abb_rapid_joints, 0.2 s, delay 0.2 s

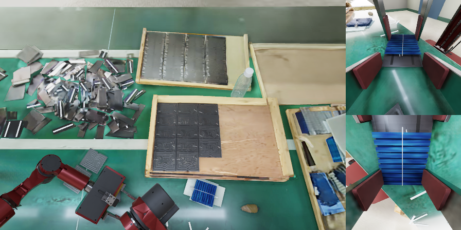R joints 145 -123 -118 -35 6 96 -19, 386 95 22, 0 0 -100, 88 -48 0, 60. L joints -122 -77 143 -43 78 -79 -62, 422 161 17, -42 -78 -46, -88 47 0, 66. Camera 404 8 804, 42 1 -91, 1 -100 -1
T_ROB_R: MoveAbsJ [145.0,-122.9,-117.7,-35.4,5.9,96.4,-19.0], vmax, fine, tool0;
T_ROB_R: g_MoveTo 59.8;
T_ROB_L: MoveAbsJ [-121.5,-76.7,142.8,-43.5,78.1,-79.3,-62.0], vmax, fine, tool0;
T_ROB_L: g_MoveTo 66.0;

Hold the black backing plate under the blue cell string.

T_ROB_R: MoveAbsJ [146.0,-123.3,-117.1,-33.4,6.2,95.3,-19.0], vmax, fine, tool0;
T_ROB_R: g_MoveTo 53.0;
T_ROB_L: g_MoveTo 57.3;
